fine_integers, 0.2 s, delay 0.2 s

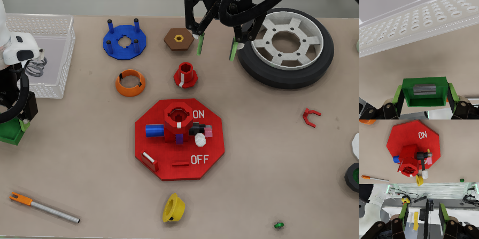R 444 -59 264, -50 15 -85, -16 -98 -8, 51. L 399 377 62, -31 7 -95, -26 -97 1, 68. Camera -13 -8 861, 47 2 -88, 2 -100 -1
44427,-5920,26366,-29092,2103,7967,5138,39910,37722,6152,-30476,4016,4982,6798

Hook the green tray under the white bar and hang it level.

42675,4020,27281,-30348,-1279,2915,8191,41536,28996,14109,-30791,67,8422,2838
